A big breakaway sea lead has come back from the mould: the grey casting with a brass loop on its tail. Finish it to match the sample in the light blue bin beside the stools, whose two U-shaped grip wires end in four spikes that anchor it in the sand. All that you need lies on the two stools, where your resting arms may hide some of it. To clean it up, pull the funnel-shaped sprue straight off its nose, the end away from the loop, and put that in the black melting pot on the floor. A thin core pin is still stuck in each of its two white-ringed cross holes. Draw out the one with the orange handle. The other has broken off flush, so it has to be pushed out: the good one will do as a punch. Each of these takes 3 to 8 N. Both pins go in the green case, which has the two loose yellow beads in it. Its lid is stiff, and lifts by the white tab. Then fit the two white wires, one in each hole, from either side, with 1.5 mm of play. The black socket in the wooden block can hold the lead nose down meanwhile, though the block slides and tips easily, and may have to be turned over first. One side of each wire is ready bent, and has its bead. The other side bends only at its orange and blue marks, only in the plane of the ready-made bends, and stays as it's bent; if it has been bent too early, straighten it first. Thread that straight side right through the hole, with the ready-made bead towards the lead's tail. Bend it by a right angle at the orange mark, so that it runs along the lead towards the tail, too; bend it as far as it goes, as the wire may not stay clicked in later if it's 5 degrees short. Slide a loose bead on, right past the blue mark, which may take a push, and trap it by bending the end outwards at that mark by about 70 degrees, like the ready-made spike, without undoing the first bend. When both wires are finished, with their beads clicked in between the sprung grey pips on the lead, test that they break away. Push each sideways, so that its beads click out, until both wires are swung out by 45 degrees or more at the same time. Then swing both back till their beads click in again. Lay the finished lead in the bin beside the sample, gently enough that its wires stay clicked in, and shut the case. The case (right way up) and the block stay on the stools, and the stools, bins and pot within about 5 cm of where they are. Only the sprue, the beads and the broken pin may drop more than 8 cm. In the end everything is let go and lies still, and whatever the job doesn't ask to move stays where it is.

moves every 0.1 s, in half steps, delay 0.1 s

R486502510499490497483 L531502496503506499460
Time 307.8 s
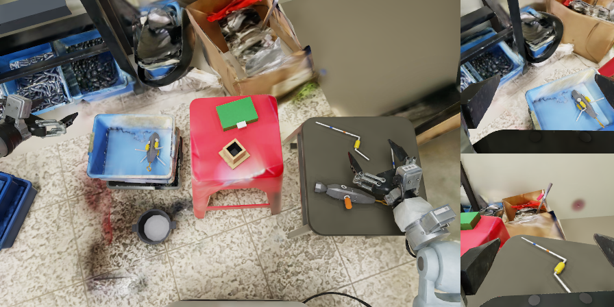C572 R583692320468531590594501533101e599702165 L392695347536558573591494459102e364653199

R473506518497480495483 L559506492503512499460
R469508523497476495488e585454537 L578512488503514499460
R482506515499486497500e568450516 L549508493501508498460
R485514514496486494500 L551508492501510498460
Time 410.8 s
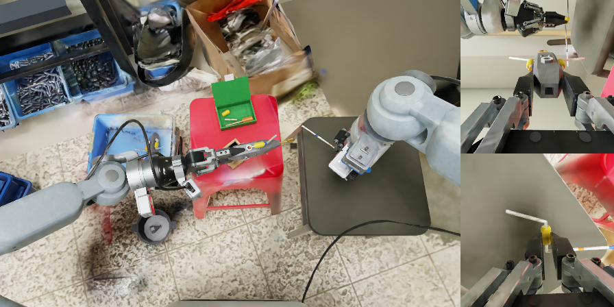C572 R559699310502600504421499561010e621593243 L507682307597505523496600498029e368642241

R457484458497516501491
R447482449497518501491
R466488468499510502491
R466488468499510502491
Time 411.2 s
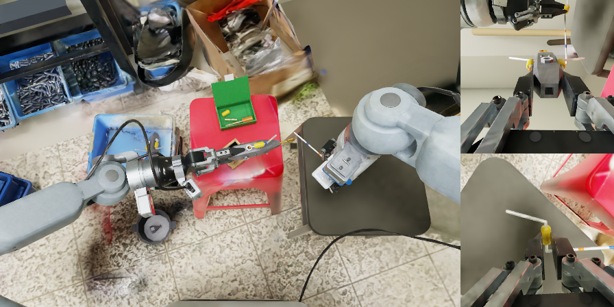C572 R551696302501600502428500569010e618589241 L507682307597505523496600498029e368642241

R455484458499516504491
R445480450499516504491
R465486467499510502491
R466486468499510502491
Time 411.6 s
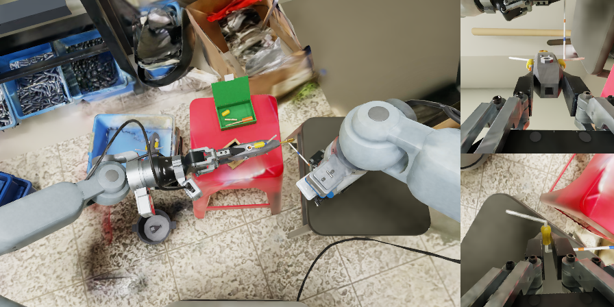C572 R543693295499600500436499577010e616586240 L507682307597505523496600498029e368642241

R455484458499516504491
R449482451499516502491
R468488468502510501491
R466488468501510503491
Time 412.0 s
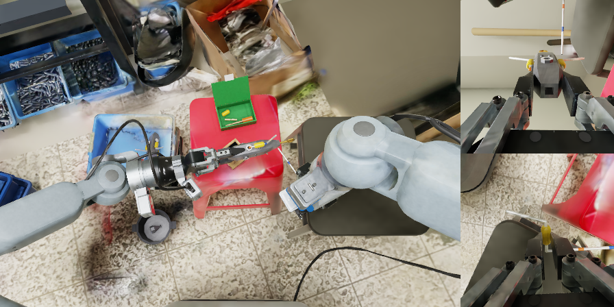C572 R535690288497600500445499584010e614583239 L507682307597505523496600498029e368642241

R455484458499516504491
R449482451499516504491
R466488468499510502491
R468488468500510500491e463458477
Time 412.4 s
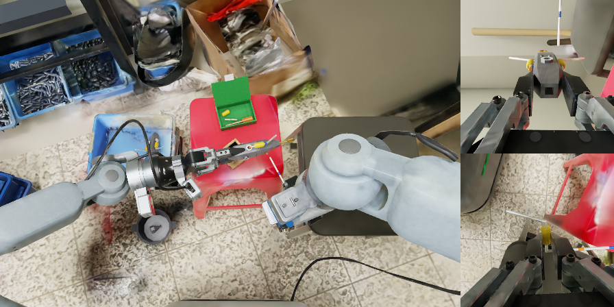C572 R527687280494600499455498589010e611580238 L507682307597505523496600498029e368642241

R456484460499516502491e453448470
R456482456499518502491
R470490469499510502491
R469490473502510501491e463466473
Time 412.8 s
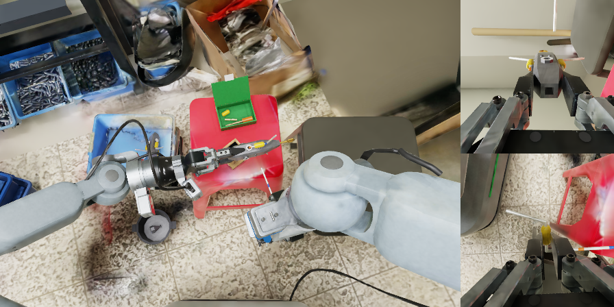C572 R518685273492600498466499594010e605573234 L507682307597505523496600498029e368642241

R462488468499514502491e451456465
R468488475500512500491
R480492485500508500491
R487494496e463472466
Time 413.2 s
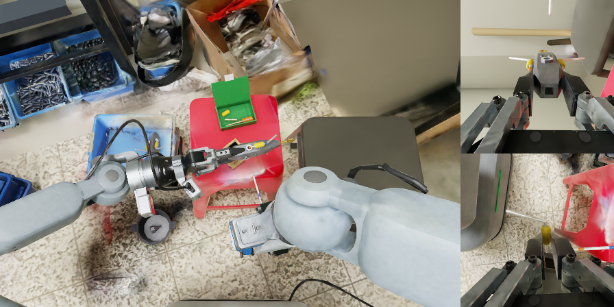C572 R512682267490599497474500597010e598567230 L507682307597505523496600498029e368642241

R489496503502502501491e454468461
R494496519
R494498523
R495498522e459480484
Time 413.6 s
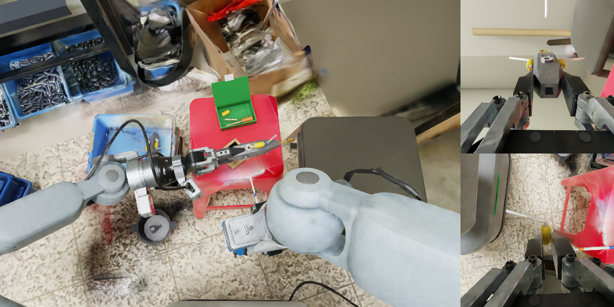C572 R509682269490599498475499597010e591563225 L507682307597505523496600498029e368642241

R497500516e450476473
R501498517
R499498515
R497498514e468488487
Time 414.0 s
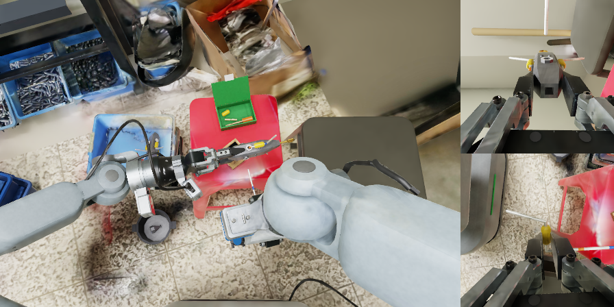C572 R509682272490599498475499597010e584560223 L507682307597505523496600498029e368642241

R498500512e463486485
R501498511
hold
hold
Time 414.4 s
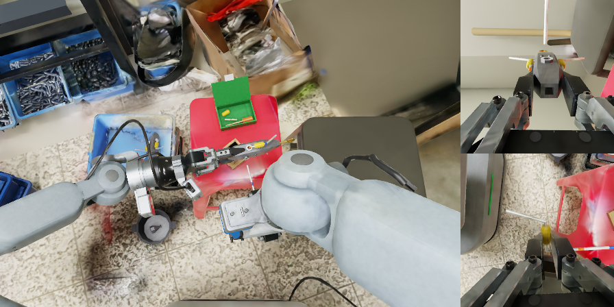C572 R508682274490599498475499597010e580559222 L507682307597505523496600498029e368642241

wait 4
R499500502498500499491
R500502506
R499502510
R499502508
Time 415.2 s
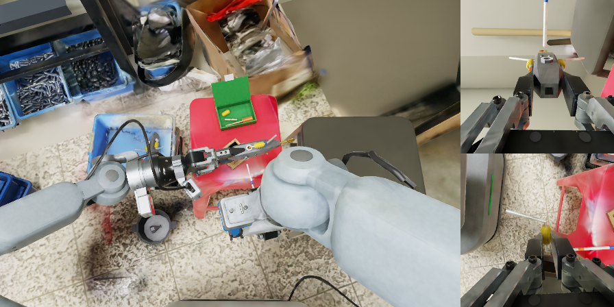C572 R508681275490599498475500597010e579558222 L507682307597505523496600498029e368642241

R497502508
R499502508
R500502506
hold
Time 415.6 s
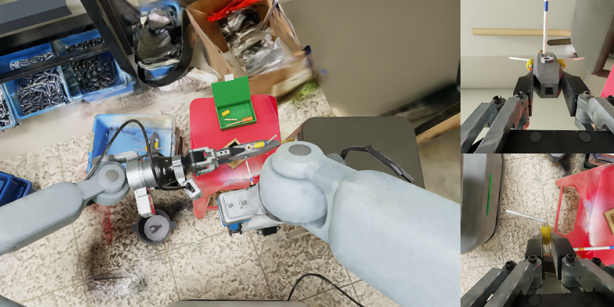C572 R508681276490599498475500597010e579558224 L507682307597505523496600498029e368642241

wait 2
R503502492498500499491
R502500488
R502500488
R502500494
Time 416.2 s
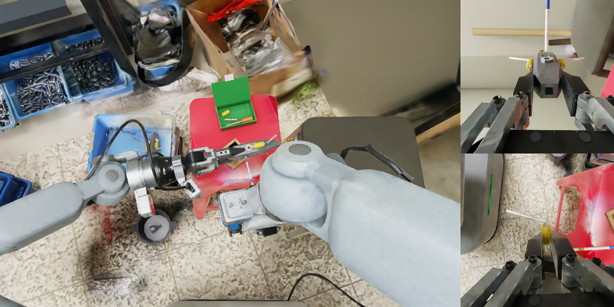C572 R508682275490599497475501597010e579558224 L507682307597505523496600498029e368642241

R499500502
R498498506
R497498508
R498500506
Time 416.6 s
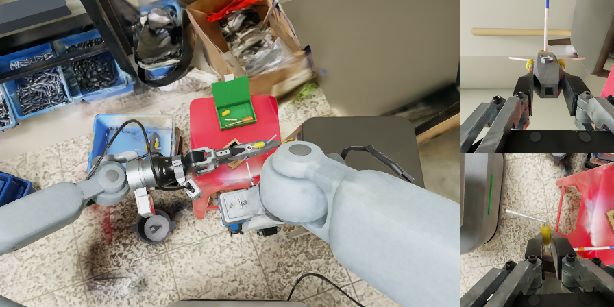C572 R508681276490599497475501597010e579558224 L507682307597505523496600498029e368642241

hold
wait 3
R502500494
R504500489
R504500489
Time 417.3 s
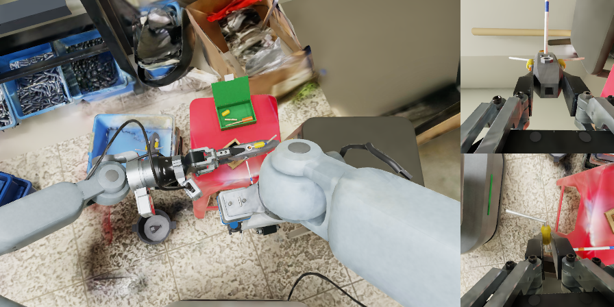C572 R508682276490599497475501597010e579558224 L507682307597505523496600498029e368642241

R501500496
R499498504
R497498508
R497500509
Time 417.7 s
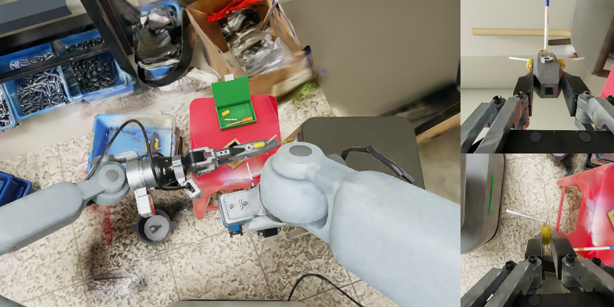C572 R508682275490599497475501597010e579558224 L507682307597505523496600498029e368642241

R499500504
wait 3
R499500502
R499500504498500499491
R497500508
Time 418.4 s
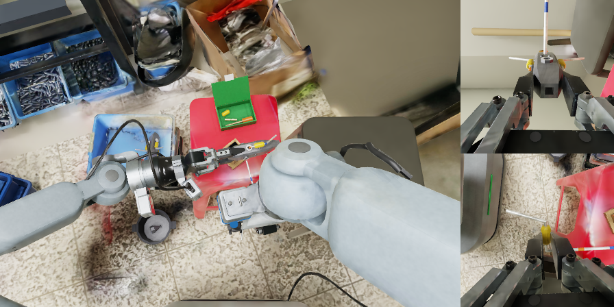C572 R508681276490599497475501597010e578558225 L507682307597505523496600498029e368642241

R497500509
R498500512
R497500514
R497500516
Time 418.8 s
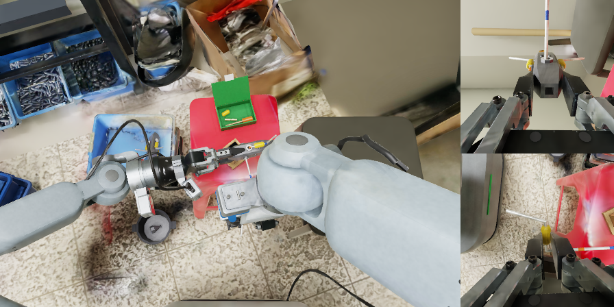C572 R507682278491599496475502597010e577559226 L507682307597505523496600498029e368642241

R496500513
R497500508
R499500504
hold
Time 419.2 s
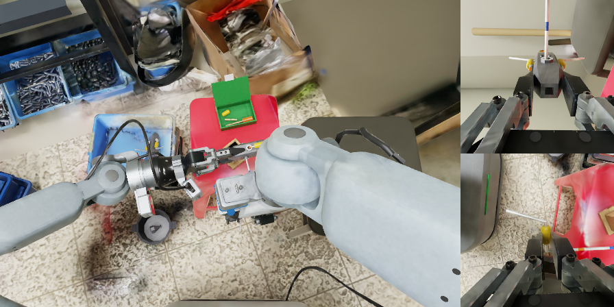C572 R507682280490599496475502597010e576559228 L507682307597505523496600498029e368642241

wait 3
R495500522
R488500542
R486500554
R486498554e495514553
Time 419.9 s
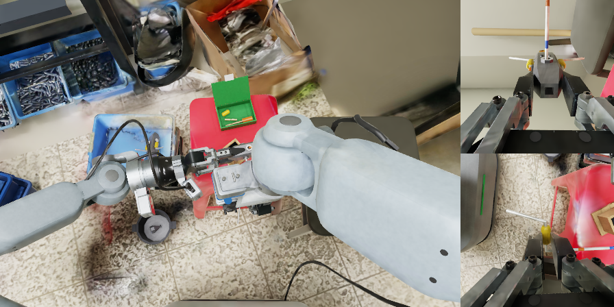C572 R505682286491599496475501597010e575559232 L507682307597505523496600498029e368642241

R487498552e501518555
R485498552
R484498554
R484498556
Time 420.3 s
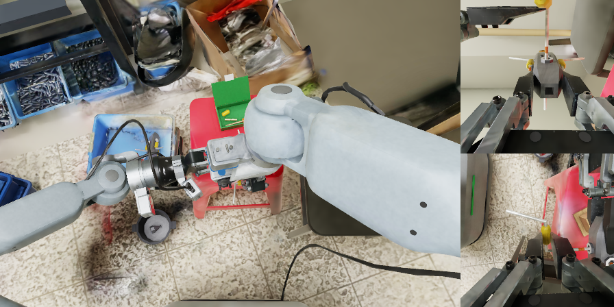C572 R503682296491599496475502597010e573562241 L507682307597505523496600498029e368642241

R491498533500502500515e501514534
R496498511500502500515e511510518
R496498499497500501512
hold
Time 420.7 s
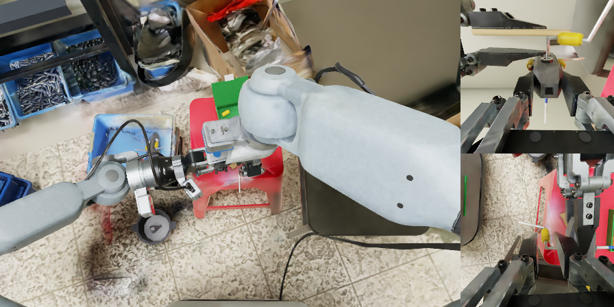C572 R502682302491599496476502597021e572563246 L507682307597505523496600498029e368642241

hold
hold
hold
R504472499
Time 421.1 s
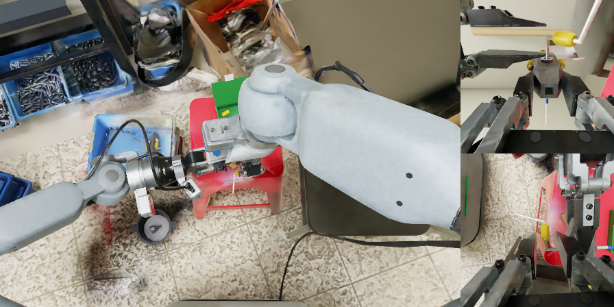C572 R501681302491599495476502597023e573564246 L507682307597505523496600498029e368642241

R509444503499500504500
R517440518499500516500 L500500500471500492490
R526456523497500528500 L500500500444500485490
R534470526493502534500e608544504 L501500498435502485490
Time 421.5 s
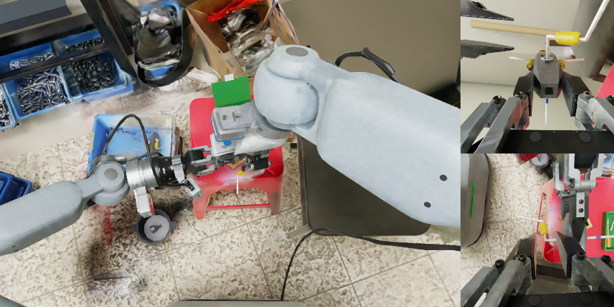C572 R504672303483598493474502597023e580565244 L507681307597504523500598482029e369642241

R532474525490502537500e606554512 L500500500435502485490
R519480538489500539476 L500498500465500491490
R508486551490500537476 L498500499494500498490
R490496562491502533486 L500500500522500505490
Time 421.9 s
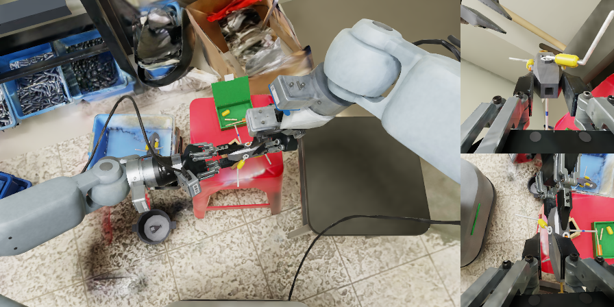C572 R508667309458590487473501596007e598575247 L507681307598503521508587451029e369641242

R479500571492504529500 L500498500543500510490
R475502561494502523500e514554559 L499496504541500509490
R475506555492500529500e521564558 L497496503547500511490
R470510551491500535500 L497498503559500513490
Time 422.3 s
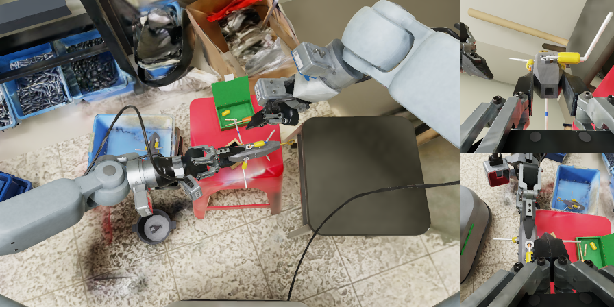C572 R504666321441579483473501596000e602585258 L507681306598505521501597476029e369642242

R484514535493502521500 L496496505537498508490
R489518515495502522500 L498496506510498501490
R485518508494500530500 L499496502e501492504
R491534503490502530500
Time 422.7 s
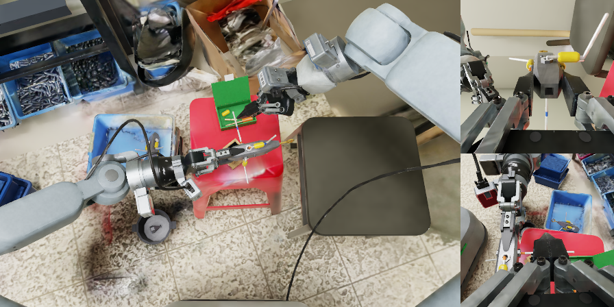C572 R500669327427565479473500596000e606595265 L507682306597505522496600497029e368642241

R489530501491502527500e528568522
R490524499492500523500e526562517
R494512500496500513500
R496510501496500511500
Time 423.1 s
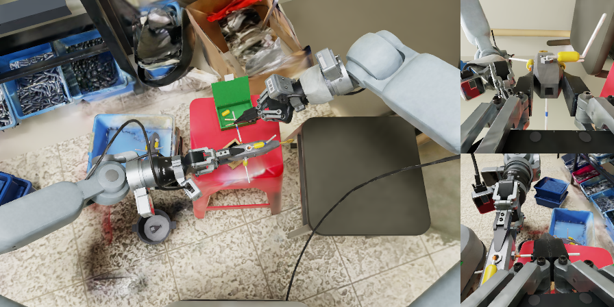C572 R498675327417550476473501596000e611607269 L507682306597505522496600497029e369641242

R494506500497500514500
R496516499496502513500
R496514501497502514500
R494512500497500514500
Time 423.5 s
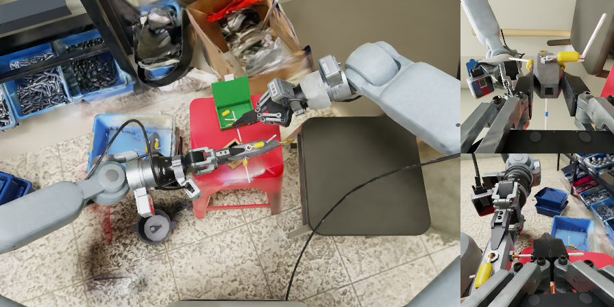C572 R498676326413542475473500596000e612612271 L507682306597505522496600497029e369641242

R496510501496500511500
R497504501
hold
hold
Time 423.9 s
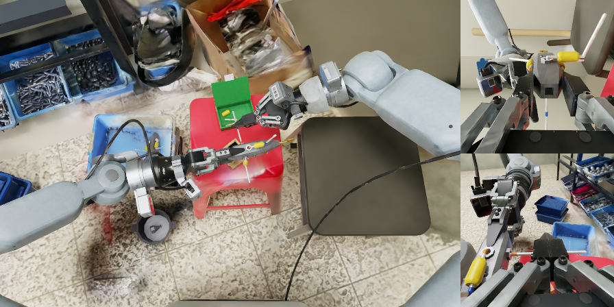C572 R497678326410536475473500596000e612616272 L507682306597505522496600497029e369641242

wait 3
L500500500527500507490
L500500500552500513490
L499498502561500514490
L499498502561500514490
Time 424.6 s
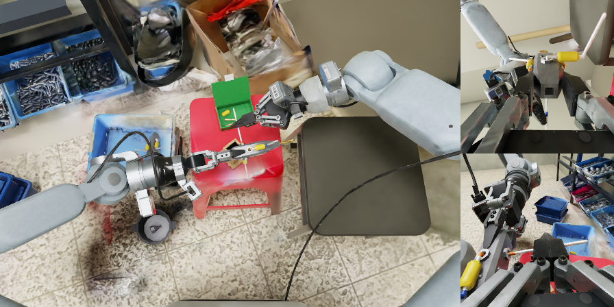C572 R497678326410535475473500596000e612616272 L507683306597505523489597522029e369641242

R502504501 L499494502561500514490
R502504501 L499492502563500513490
R502504501 L500492500563500513490
R502504501 L500492500561500514490
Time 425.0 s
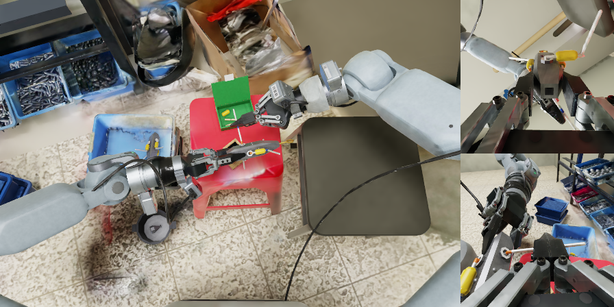C572 R497677326410535475473500596000e612616272 L506684307597505525479575563029e369641242

L499494502561500514490
L499492502563500513490
L499492504551500511490
L501492504537498508490
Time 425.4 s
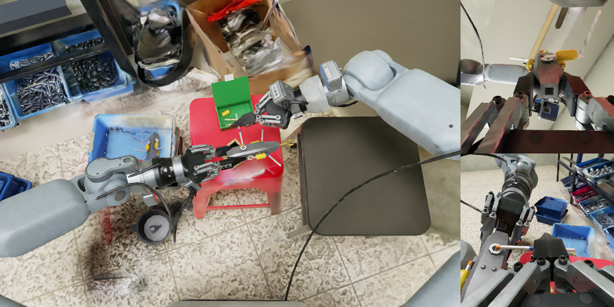C572 R497678326410535475473500596000e612616272 L506685307596504527474539588029e369641242

L500492506535498508490
L499492502536500506490
L499492504534500505490
L498494506534498507490
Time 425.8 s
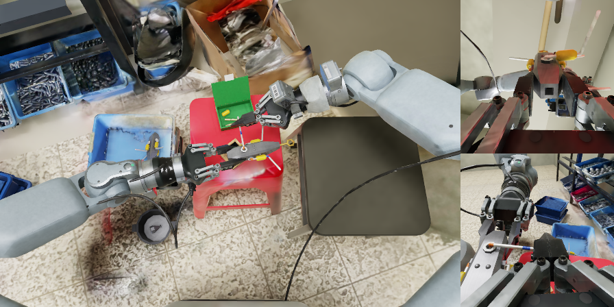C572 R497678327410536475473500596000e612616272 L506685308596503527473513595029e369641242

L499496504520498504490
L499492502507500498490
R504492501501500498500 L499492504500500506490
R507484504501500496500 L499492504497500514490
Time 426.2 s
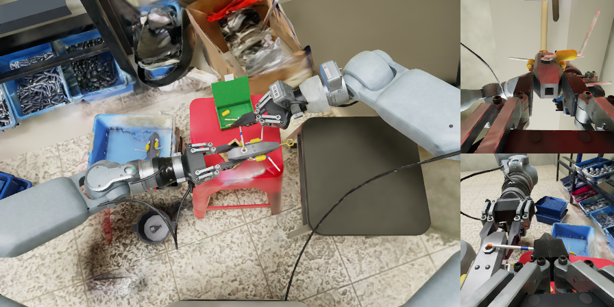C572 R497678327410536475473500596000e612616272 L506686308596504528472502596029e369641242

R506472506501500496500 L499488504499500516490
R506468508501500496500 L499492504498500518490
R506470508503500497500 L499492504499498516490
R504474508 L499490504499498515490
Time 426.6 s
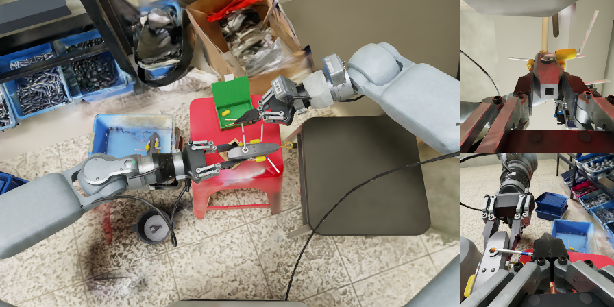C572 R499675327412539475473501596000e612613271 L506686308595517527473502596029e368638239

R503478505503500499500 L499494504499500510490
R501484509504500487500 L500492506
R503486511508500475500 L498496506
R498482512509498472500e480460496 L498498506
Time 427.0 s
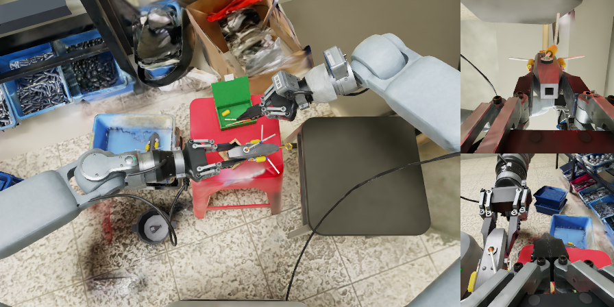C572 R500673329415547476474502596000e611610270 L506685308594523526473501596029e368637239

R497484514509498472500e478462497 L498498506
R493484508507498485500 L497498508
R493484502 L497498508
R498492499 L498498506
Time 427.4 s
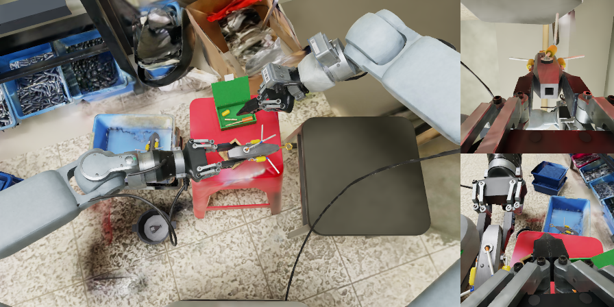C572 R500672331424561478473501596000e608603270 L506685308594523526473501596029e368637239

R498492499 L498498506
R497492501 L498498506
R497492501 L498498506
R498494499 L498498506
R496494499 L498498506
R496494499 L499500504
R498494499
R498494499
R496494499
R496494499
R496510513510496489520
R496528526520490477520
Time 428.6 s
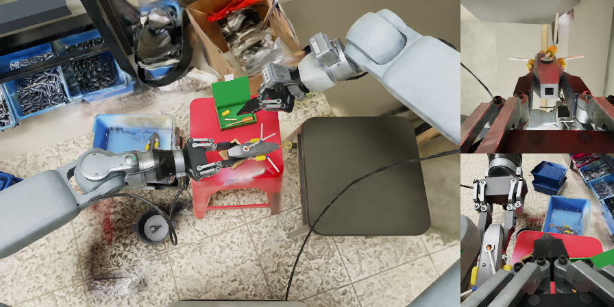C572 R500673331425562478473501596001e607603270 L506685309594523526473501596029e368637239

R493532534525488475516
R495534534525488475505
R495534534526488473500
R493532534526488473500
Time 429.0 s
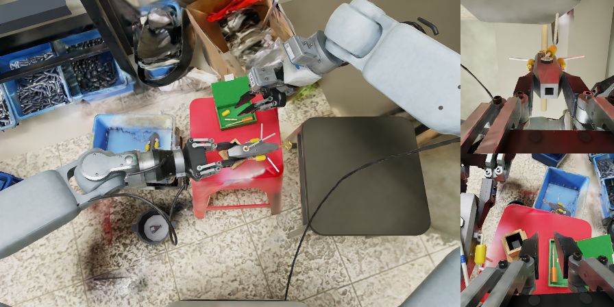C572 R500681337440579485464491593019e598598273 L506685309594523526473501596029e368637239

R493532534526488473500e459484516
R496534532526488473500e459488516
R488532530523488476500
R489536528523486474500
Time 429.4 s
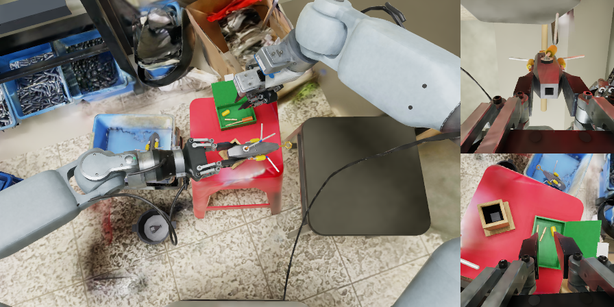C572 R499689344458591496454482587019e589594276 L506685309594523526473501596029e368637239

R488548530521488475500
R485556525518490478500
R488552517513494485500e473520523
R487546508506496494500e494532523
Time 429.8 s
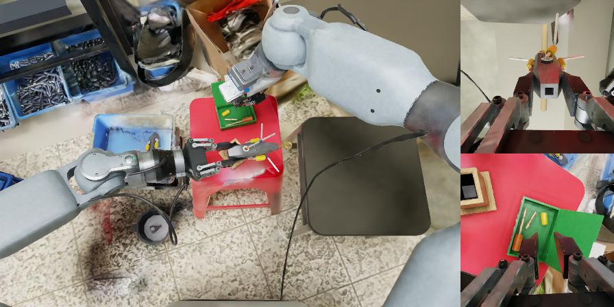C572 R498699350475596508444479580019e579592280 L506685309594523526473501596029e368637239

R479540499
R482534498
R485526501
R489520503
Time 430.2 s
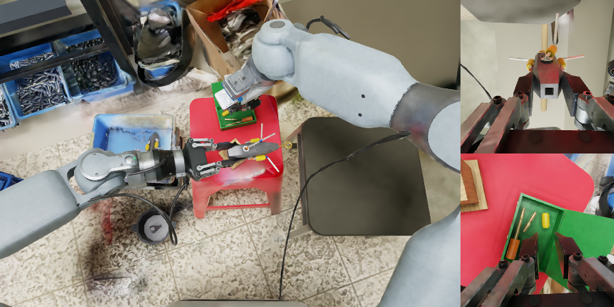C572 R495706351476597509443478579019e578597283 L506685309594523526473501596029e368637239

R491518501e506526515
R491516501e510528514
R488514498
R487510500
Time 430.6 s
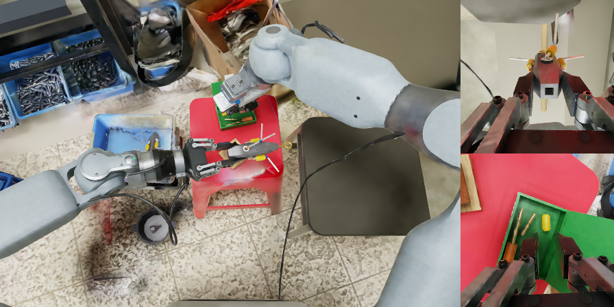C572 R495710351476597509443478579019e578601285 L506685309594523526473501596029e368637239

R489512501500500500500
R490508499
R492502497e506516506
R496498501e509514505
